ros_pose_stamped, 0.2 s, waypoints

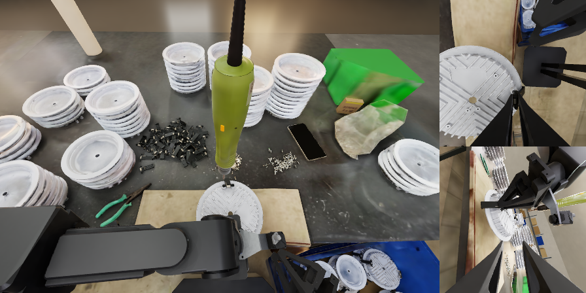R 315 -103 106, 73 68 -1, 19 -19 96, 33. L 339 -4 98, 1 -25 -97, -100 -6 1, 10. Camera 329 35 539, 54 -2 -84, -2 -100 1
right_pose: {position: {x: 0.3152, y: -0.1033, z: 0.1065}, orientation: {x: 0.369, y: 0.606, z: 0.678, w: 0.192}}
right_gripper: {position: 0.0326}
left_pose: {position: {x: 0.3389, y: -0.0042, z: 0.0979}, orientation: {x: 0.721, y: -0.681, z: 0.089, w: 0.090}}
left_gripper: {position: 0.0097}

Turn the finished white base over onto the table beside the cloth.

right_pose: {position: {x: 0.3143, y: -0.0992, z: 0.1044}, orientation: {x: 0.369, y: 0.604, z: 0.680, w: 0.189}}
right_gripper: {position: 0.0322}
left_pose: {position: {x: 0.3323, y: -0.0097, z: 0.1013}, orientation: {x: 0.713, y: -0.689, z: 0.091, w: 0.093}}
left_gripper: {position: 0.0000}
